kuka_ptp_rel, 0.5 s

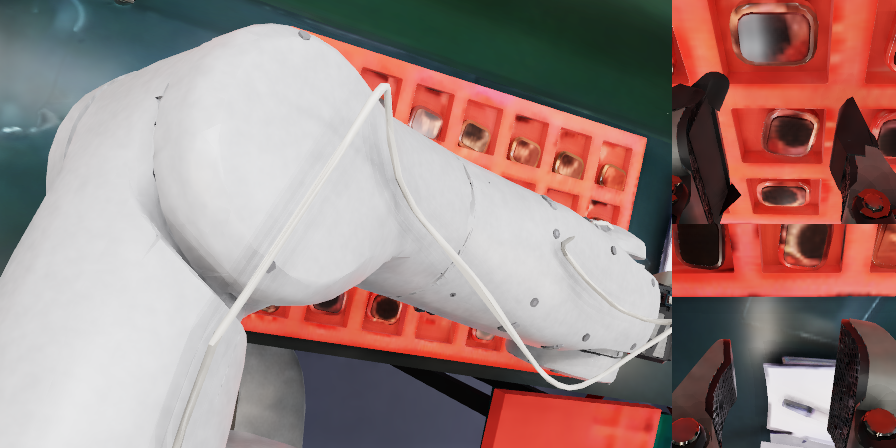R joints -73 9 52 -123 -47 -48 45, 251 -398 123, 0 0 -100, 100 1 0, 39. L joints 9 -101 19 -81 16 5 -70, 250 -117 62, 3 0 -100, -100 2 -3, 40. Camera 254 252 709, 1 -41 -91, 22 -89 40

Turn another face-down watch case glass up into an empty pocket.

R: GRIP(39.3)
L: PTP_REL {A1 -5.14, A2 21.74, A3 6.61, A4 -28.16, A5 9.44, A6 4.60, A7 6.49}
L: GRIP(39.4)
